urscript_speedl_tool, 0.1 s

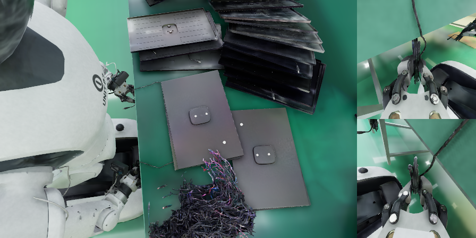R -152 983 141, 51 31 80, 85 -35 -40, 7. L -192 972 445, 83 14 -53, -54 0 -84, 8. Camera 867, 0 94 34, 100 0 0

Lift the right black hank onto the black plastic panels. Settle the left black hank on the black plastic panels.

speedl(in_tool([0.000, 0.000, 0.000, 0.00, 0.00, 0.00]), a=5) # right
rq_move(255) # right
speedl(in_tool([0.000, 0.000, 0.000, 0.00, 0.00, 0.00]), a=5) # left
rq_move(255) # left
